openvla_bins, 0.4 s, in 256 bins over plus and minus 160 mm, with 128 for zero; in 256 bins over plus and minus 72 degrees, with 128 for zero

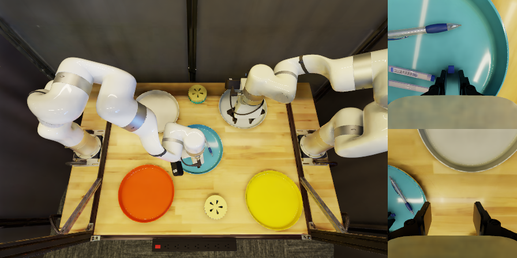R 211 -38 927, 0 46 89, 100 -1 1, 59. L 9 137 1016, 3 36 93, 25 90 -36, 20. Camera 1015, 0 -37 -93

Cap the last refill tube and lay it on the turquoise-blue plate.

128 128 128 128 128 128 173 128 129 131 128 128 128 57
